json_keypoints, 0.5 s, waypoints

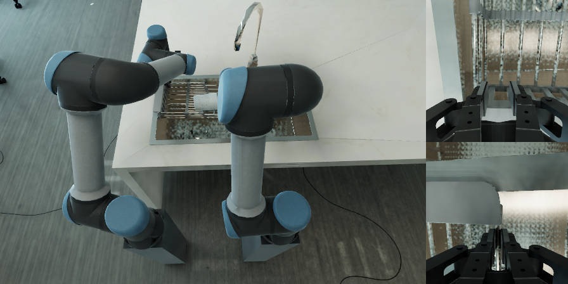R 518 -87 -11, 13 0 -99, -99 4 -13, 7. L 686 194 30, 0 0 -100, -100 0 0, 24. Camera -192 -20 989, 49 0 -87, -3 -100 -2
{"right": {"points": [502.7, -87.0, 108.5, 531.5, -88.0, -8.8, 505.0, -86.9, -12.2]}, "left": {"points": [686.1, 194.1, 150.4, 664.2, 194.4, 30.4, 708.5, 194.5, 30.4]}}

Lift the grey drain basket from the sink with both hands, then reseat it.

{"right": {"points": [493.8, -91.3, 108.6, 518.2, -91.4, -9.3, 498.1, -91.0, -11.7]}, "left": {"points": [685.8, 193.8, 149.8, 663.1, 193.8, 29.8, 707.5, 194.6, 29.7]}}
